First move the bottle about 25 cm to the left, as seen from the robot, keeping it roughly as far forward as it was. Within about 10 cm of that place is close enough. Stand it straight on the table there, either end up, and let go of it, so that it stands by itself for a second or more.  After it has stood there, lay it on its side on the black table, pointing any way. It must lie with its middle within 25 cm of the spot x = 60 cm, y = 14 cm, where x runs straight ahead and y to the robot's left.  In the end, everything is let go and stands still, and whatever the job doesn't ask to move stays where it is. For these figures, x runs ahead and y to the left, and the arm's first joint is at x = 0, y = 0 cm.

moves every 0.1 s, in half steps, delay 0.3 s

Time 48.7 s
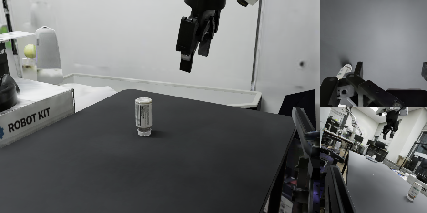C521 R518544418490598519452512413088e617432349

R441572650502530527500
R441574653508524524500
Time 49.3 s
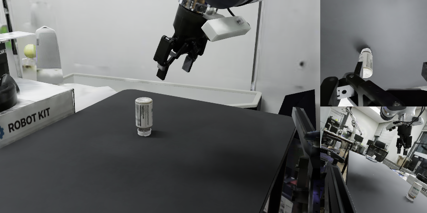C521 R509558449473593525431500427088e593432369

R453572588512504511500
R461558565509502508500
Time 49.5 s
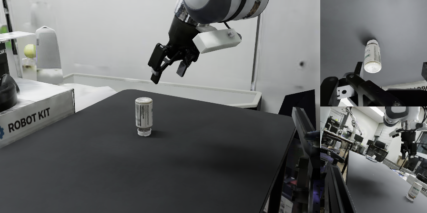C521 R505563459470591530429500430088e585436376

R473534540504500507500
R481512526
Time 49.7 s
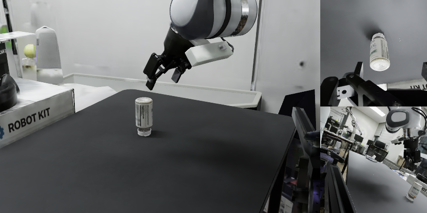C521 R502570467468589534427500432088e578440383

R488498516
R492492512
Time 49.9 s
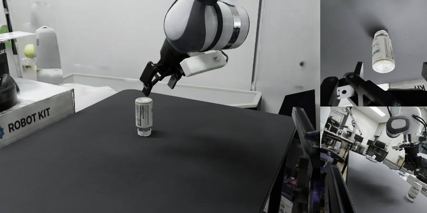C521 R500575471467587536427500432088e574444389

R495492509
R496494507
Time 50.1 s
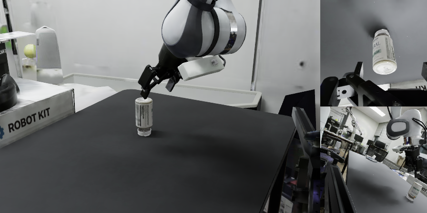C521 R499576472466587536427500432088e573446391

R497496506
hold
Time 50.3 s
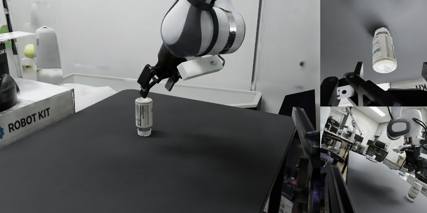C521 R499576473466587536427500432088e573446391

hold
hold
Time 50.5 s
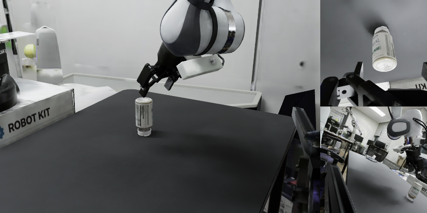C521 R498576473466587536427499432088e573446392

hold
R493524513
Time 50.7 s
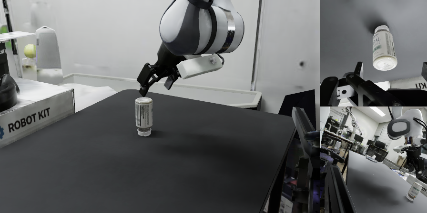C521 R498575474465586536427499432088e573446392

R484548526501502499500
R470586543
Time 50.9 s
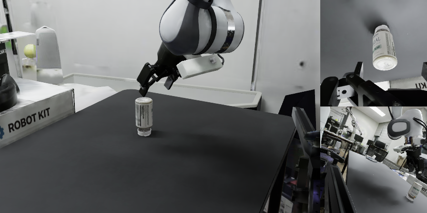C521 R498575474465586536427500432088e573446392

R456616555
R458612554
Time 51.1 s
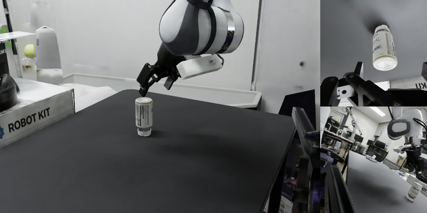C521 R498576474465586536427499432088e573447393

R462596549
R470564538
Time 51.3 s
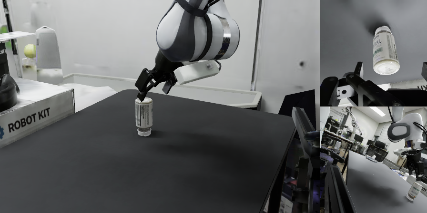C521 R496581476466587536427499432088e570450396

R478536529
R485514519501498499460
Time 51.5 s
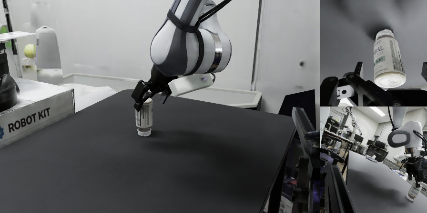C521 R494588478466587536426499432088e567455400

R492502512501498499460
R496498507501498499460
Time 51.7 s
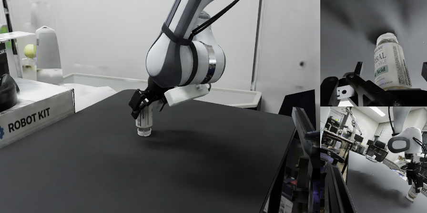C521 R492595481466587536426499433088e563462404

R500500503500498497460
R501502501500498497460
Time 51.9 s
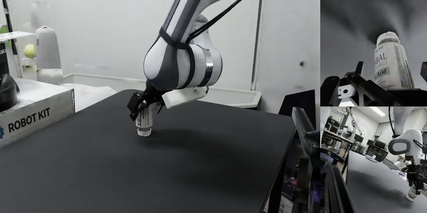C521 R490596483466586537426499433081e562463405

R503502500500498497460
R503502500500498497460
